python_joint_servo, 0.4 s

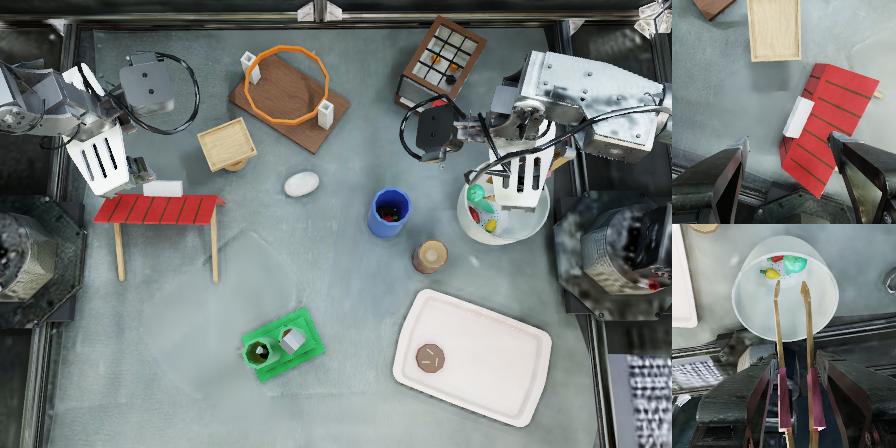R joints -18 -13 20 -2 97 -8, 80 -256 208, -6 -26 -96, 99 -17 -2, 28. L joints 26 -27 37 0 65 3, 119 238 181, 10 -24 -97, -92 -38 0, 64. Camera -122 -7 845, 21 -2 -98, -1 -100 2
right.servo_j([-0.312, -0.221, 0.356, -0.027, 1.689, -0.135])
right.gripper.move(0.028)
left.servo_j([0.462, -0.479, 0.648, -0.008, 1.131, 0.049])
left.gripper.move(0.064)

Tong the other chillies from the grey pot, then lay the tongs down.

right.servo_j([-0.297, -0.020, 0.223, -0.042, 1.766, -0.090])
right.gripper.move(0.026)
left.gripper.move(0.065)
